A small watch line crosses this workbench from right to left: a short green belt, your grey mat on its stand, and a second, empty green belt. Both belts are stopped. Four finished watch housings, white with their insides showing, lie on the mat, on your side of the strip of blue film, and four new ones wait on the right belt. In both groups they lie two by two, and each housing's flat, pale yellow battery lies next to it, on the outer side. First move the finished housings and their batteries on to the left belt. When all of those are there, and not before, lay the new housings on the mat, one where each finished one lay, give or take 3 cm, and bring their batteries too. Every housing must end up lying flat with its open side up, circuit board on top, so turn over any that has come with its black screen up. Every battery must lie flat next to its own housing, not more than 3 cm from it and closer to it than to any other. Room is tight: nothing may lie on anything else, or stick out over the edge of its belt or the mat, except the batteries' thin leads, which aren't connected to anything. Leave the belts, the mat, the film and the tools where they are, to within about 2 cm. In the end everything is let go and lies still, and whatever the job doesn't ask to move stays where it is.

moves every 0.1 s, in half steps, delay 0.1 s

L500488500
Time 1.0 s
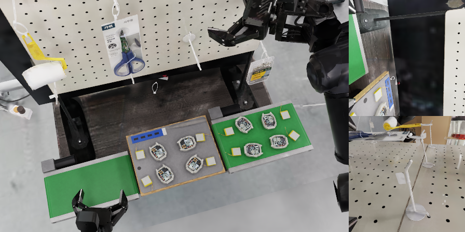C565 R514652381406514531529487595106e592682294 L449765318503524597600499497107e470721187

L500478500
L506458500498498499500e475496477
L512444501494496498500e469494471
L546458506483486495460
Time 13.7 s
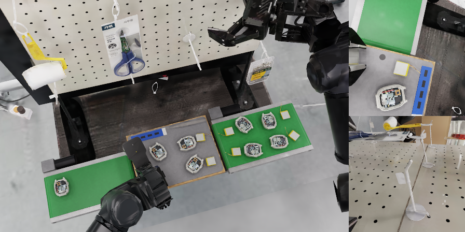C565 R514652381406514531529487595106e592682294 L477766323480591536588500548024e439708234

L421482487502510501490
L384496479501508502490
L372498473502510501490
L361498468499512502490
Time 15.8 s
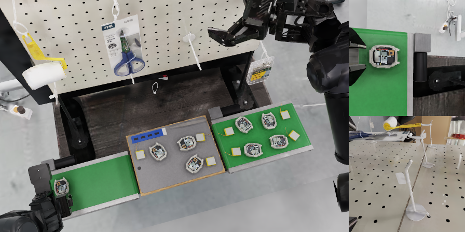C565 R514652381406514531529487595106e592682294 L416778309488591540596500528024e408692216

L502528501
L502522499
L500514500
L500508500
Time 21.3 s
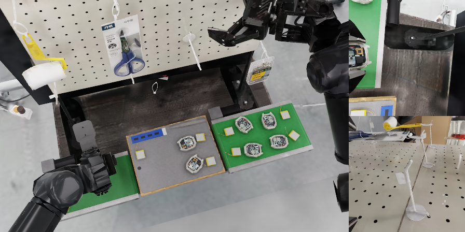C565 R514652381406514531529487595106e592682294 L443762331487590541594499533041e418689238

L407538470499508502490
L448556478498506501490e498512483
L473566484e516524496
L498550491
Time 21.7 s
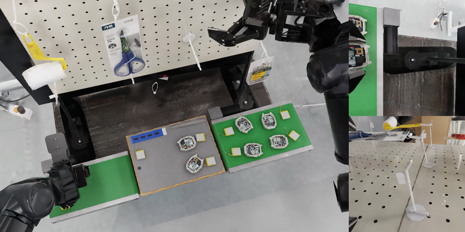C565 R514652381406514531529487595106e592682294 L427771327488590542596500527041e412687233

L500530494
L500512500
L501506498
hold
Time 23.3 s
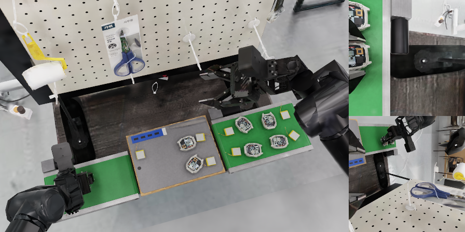C565 R514699355416554508500484599057e606690284 L427783326488590541596500528046e416692234

R477650485494476453500 L500480500
R473646484496476453500 L505446504
R474644482496474453500 L511418507
R476640483495476457500 L543406526504500501491
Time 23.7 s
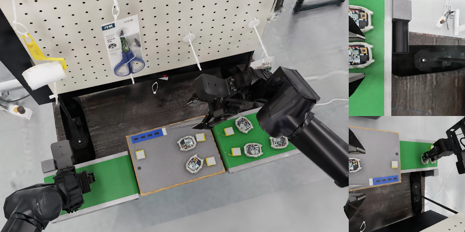C565 R510730352439579493478491597057e597688289 L428776325488591539596500528049e415690234

R478638488496480462500 L571410536504502501491
R486618492498486477500 L610440545502506499494
R489600493499494489500 L622466554e566526555
R499564498 L633488553e583532560
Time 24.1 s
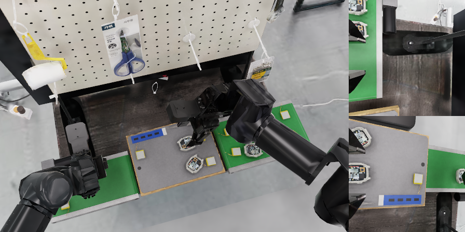C565 R507756351459590486465499594057e582688292 L444762333487590541596501527041e418689239

R500538494 L629496550499504496500
R498514499 L609500542
R500506500 L587496538
L550502522
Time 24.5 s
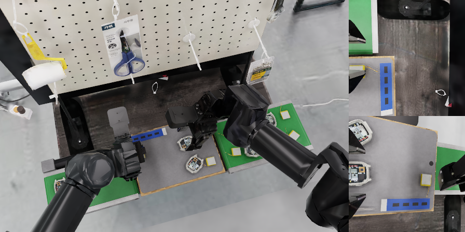C565 R507763350460591485465500594057e578689292 L468761342490591541597499525041e433693250

L524506511
L503514505
L501518502
L498512499
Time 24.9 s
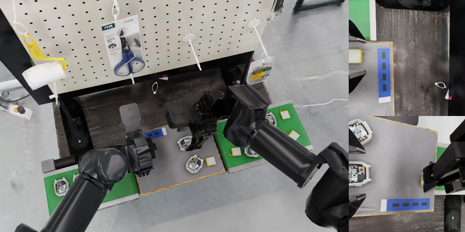C565 R507763350460591485465500594057e578689292 L473763344490591541597500525041e439693253

L501504498
hold
hold
R501508498500496500500 L502508499
R502514499 L500514500
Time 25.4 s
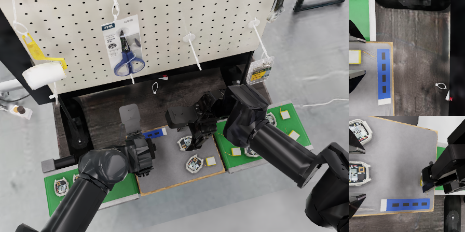C565 R507763350460591485464500593057e577689292 L473764344490591541597500525041e439694253

R502524499498496499500 L501526498
R502530499 L499532498
R501528498 L501530496
R500522500 L501524498
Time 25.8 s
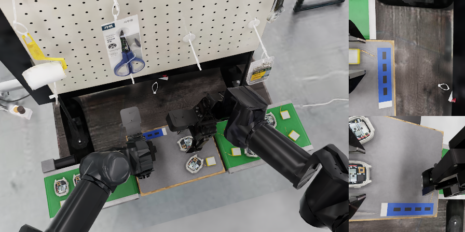C565 R507768350461590484462500592057e574689291 L473768344490591541597500525041e440694253

R500514500 L500516500
R500506500 L501510498
R500502500500500500463 L501504498500498500466
R500502500500500500463 L501502498500498500466
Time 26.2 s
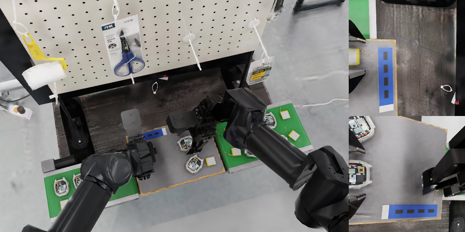C565 R507771350461590483462500592051e572689291 L473771344490591541597500525035e441695253

R500490500500500500474 L500500500500500500478
R501478498500500500480 L500500500500500500484
R496454493500502500480 L500486500500500500484
R493440488500506500480e550488507 L500474500500500500484
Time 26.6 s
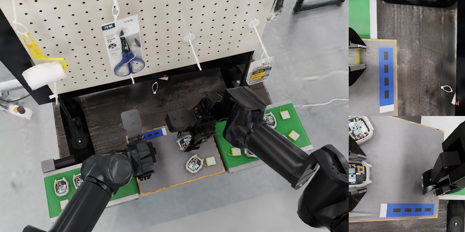C565 R507767350461591484462501593041e574690291 L473771344489591541597500526024e441695253

R469456461501516502490e547504496 L493458496e473486499
R455480438502526499490 L483446493e464484494
R440496415498528501490 L449462474
R440500417498528501490 L428484453
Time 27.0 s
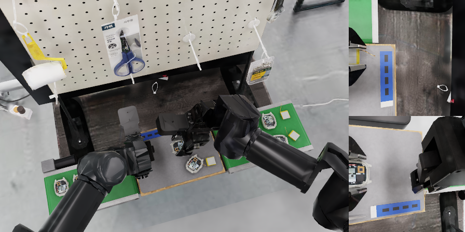C565 R500760342460591491478500597041e581691290 L471763342490591541597499525024e435693251

R458504443498518501490 L399502429499498502490
R474506466499506504490 L390504418
R496514491 L385506413498496499490
R499520496 L385504413
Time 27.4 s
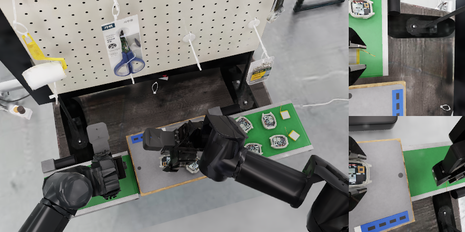C565 R493761333458591496489500599041e579697286 L451762329489590541596500526024e419692237

R501514498 L400522425
R501504498 L416538436e467494431
L451558458e493514457
L475570477
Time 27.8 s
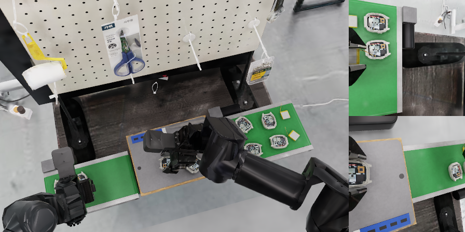C565 R493763332458591495489500599041e579697285 L432767316489590541596500527024e409689223

L495552488
Re502492509 L500530494
Re502490509 L500512500
R503498503 L501506498
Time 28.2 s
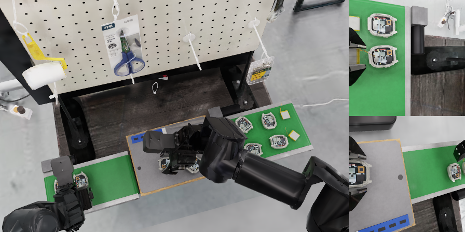C565 R493763332458590495489500599041e579697286 L431775314489591541596500527024e410692221

hold
hold
hold
hold
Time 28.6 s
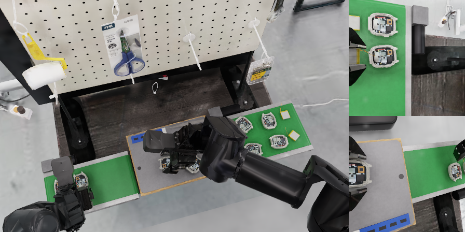C565 R493763332458591495489500599041e579697286 L431776314489591541596500527024e411692221

hold
hold
R500508500 L500506500
R500514500 L500514500
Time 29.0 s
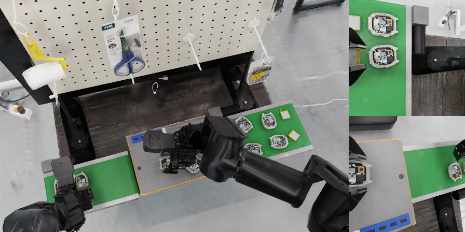C565 R493763332458591496489500599041e579696286 L431776314489591541596500527024e411692221

R501526498 L501524498500498500490
R499534496 L501532498
R499532496 L501530498
R501526498 L501524498
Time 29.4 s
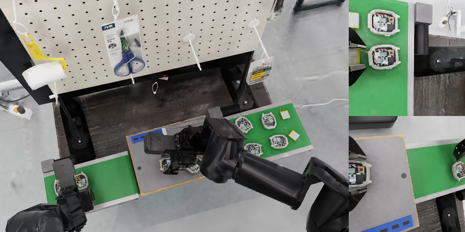C565 R493768333458590496489500599041e579697285 L430781314488590541596500528024e412694222

R499516498 L500512500
R499510498 L502508499
R499504498500500500514 L502502501500500500514
R499502498500500500508 L500500500500500500508
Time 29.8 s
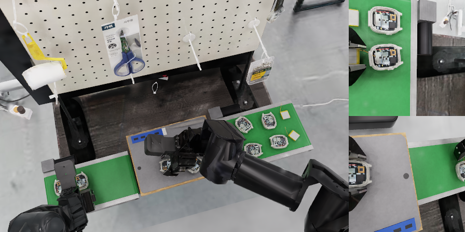C565 R493770333458591496489500599041e578698285 L431783314488591541596500528025e413695222

R499490498498500499505e504490509 L500488500500500500505
R501480498e507486512 L500478500
R506456510 L505444504
R509444511 L512416508
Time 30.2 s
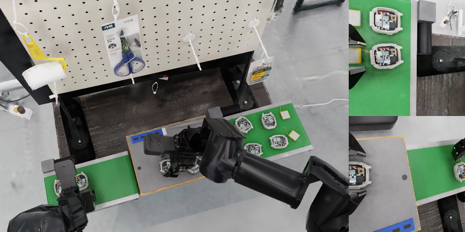C565 R493767332458591494489501599048e579696286 L431780313488591540596500528032e412694222

R530458535502498501491 L549404526504506501538
R553480558502496501491 L582408533502508501538
R583496583501498498494 L617436542502510499526
R595500594 L629464550504512499508e565538559
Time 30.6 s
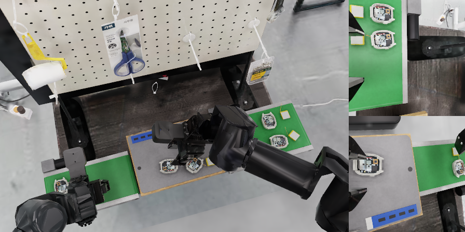C565 R500761339458590493486501599040e583692289 L443764317489591540597501526065e413693226

R586500586502500499500 L641488545501512498500e580542563
R570498571 L639496544501510498500
R540502542 L635498545500512500500
R521506522 L635496545500512500500
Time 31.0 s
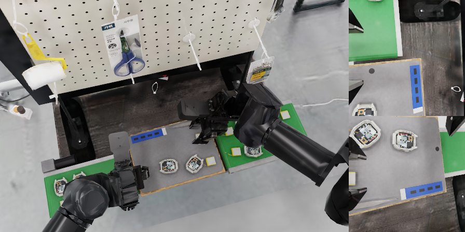C565 R515761354458591494485500599040e587688292 L470761326492591542598500518069e428699238

R505512505 L616494540500510500500
R500518500 L601496534500508500500
R499514498 L558500522
R499508498 L528504512
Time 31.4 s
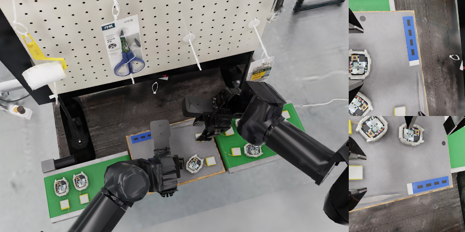C565 R517763356458591494486500599040e586687292 L493761333496591542599500511069e442700249

L503512505
L501516502
L500512500
L501506498
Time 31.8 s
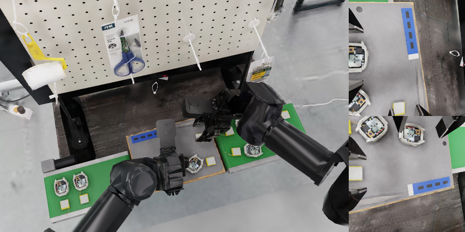C565 R517764356458591494486500599040e586688292 L494763334495591542599500511069e445700250

hold
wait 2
R500506500
R502512499
R502510499
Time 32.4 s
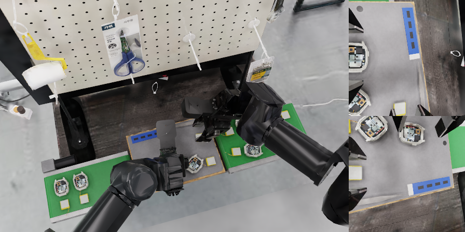C565 R517764356458591494485500599040e585688292 L494764334495591542599500511069e445700250

R501512496
R501514498498502499500
R501510496
R501510498
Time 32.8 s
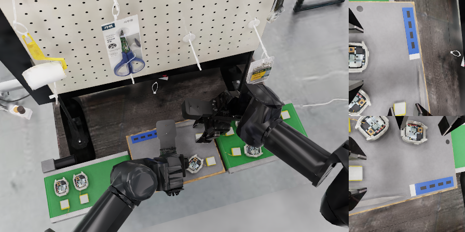C565 R517766356458591494486500599040e585688292 L495764334495591542599500511069e445700250

R499514498
R501516498
R501516498
R501514498
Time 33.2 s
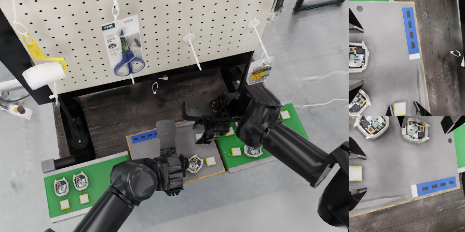C565 R517769356458591494486500599040e583689292 L495764334495591542599500511069e445700250

R499512498
R501510498
R501510498
R501510498
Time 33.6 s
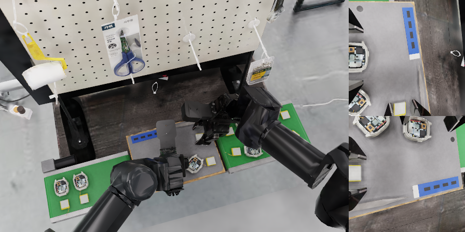C565 R517771356458591494486500599040e582689291 L495764334495591542599500511069e445700250

R501510498
R501510498
R501512498
R501514496
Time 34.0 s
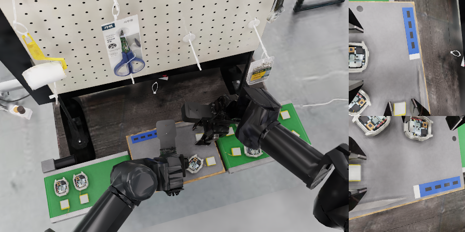C565 R517772356458591494486500599040e581690291 L495764334495591542599500511069e445700250

R500500500
R500500500500500500500
hold
hold
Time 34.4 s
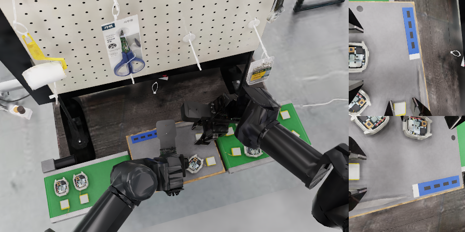C565 R516772357458590494486500599040e580689291 L495764334495591542599500511069e445700250

hold
hold
L500506500
L499512502
L500522500
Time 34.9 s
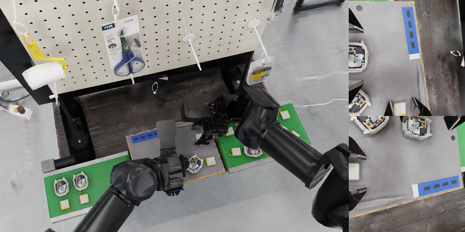C565 R516772357458590494486500599040e580689291 L495764334495591542599500511069e445700250

L500530500
L501528498
L499522498
R502500501500500500466 L500514500
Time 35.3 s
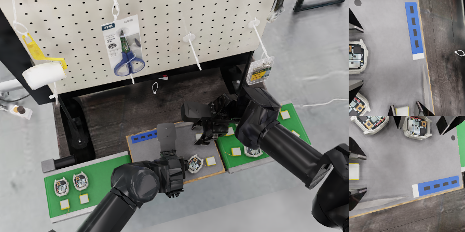C565 R516772357458590494486500599040e581689291 L495770334495591542599500511069e446701250

R500498500500502500466 L500508500
R502498501501502498477 L500502500500498500460e492490506
R501500498501500498483 L500500500500498500460e490490508
R500488500500500500483 L493486502501500502471
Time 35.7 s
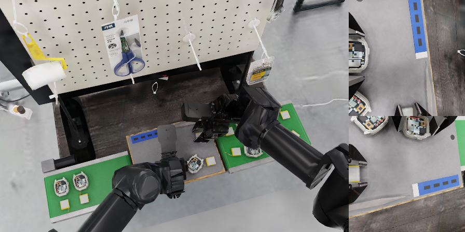C565 R516771357458590495487500599024e581689291 L495771334495591542599499512053e446701250

R500478500500500500483 L498474501502500501481
R492452498 L493456502500504500481
R485432494 L487444503500508500481
R458446472 L455458504502526501490
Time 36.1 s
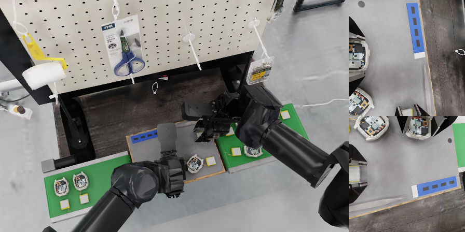C565 R517766355459591494488501599024e584689291 L495766333496591541600500510048e443698251

R440470448 L430480499502544501490
R414488419499500502490 L393490498503558505490
R403494407 L387490498503564503490
R431496435 L417490500501538504490
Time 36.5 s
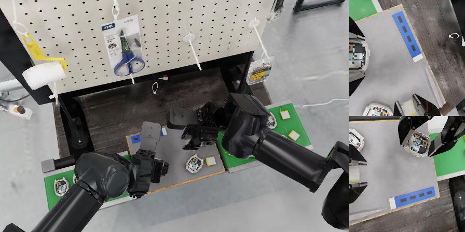C565 R505761345459591496490500599024e585690290 L481763332513590541596498474048e430690250

R447496450 L428492499501536504490
R473498476 L454496496500534500490
R453494460499498502490 L422494497501538504490
R471496476 L447494496501534502490
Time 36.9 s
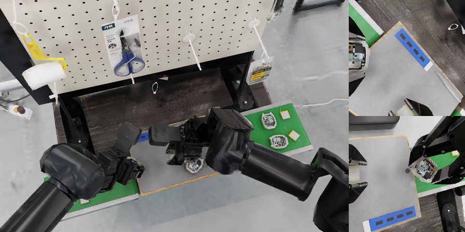C565 R496761335459591495489500599024e582693289 L468762331523590536585499448048e419680249

R472496480 L419498494501540504490
R491500495 L450498495500534500490
R489502495 L415502491501540504490
R493508496 L421518493502552501490
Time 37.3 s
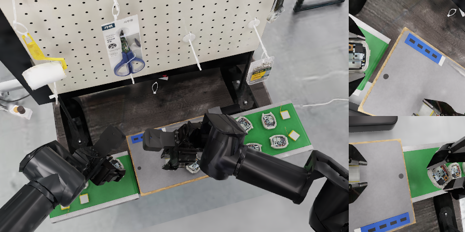C565 R493762332459591495489500599024e580694288 L456762330533590528567499425048e414674247

R494514498 L405542493500544506490
R496510499 L444558493499524504490
R494502498 L474564497498508501490e527542507
R494496500 L495550495e522536504
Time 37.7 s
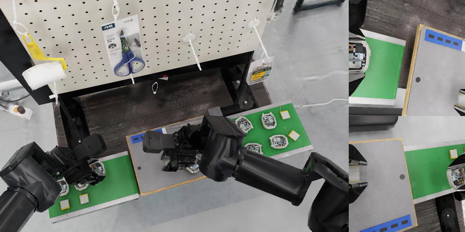C565 R493764332459591495489501599024e579695287 L443770329537591520545501410048e414674246

R494496500e502490507 L501528498
R496496501e502490507 L499508502
R498494506
R498496501
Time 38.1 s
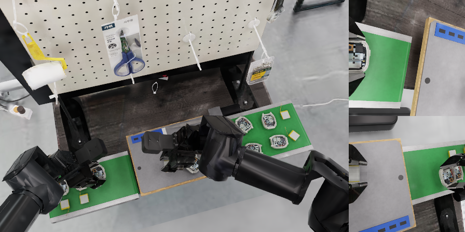C565 R492764332459591495489500599024e579694288 L442776329538591518544500410048e416678247

hold
hold
hold
hold
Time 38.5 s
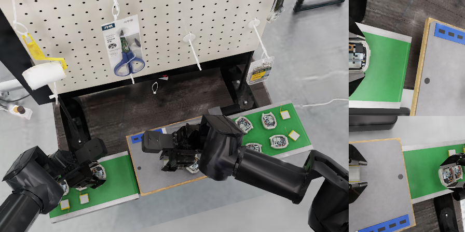C565 R492764332458591495489500599024e579694288 L442776329538591518544500410048e417678247

hold
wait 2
R500508500 L498508499
R500514500 L496514499
R500526500 L495524496
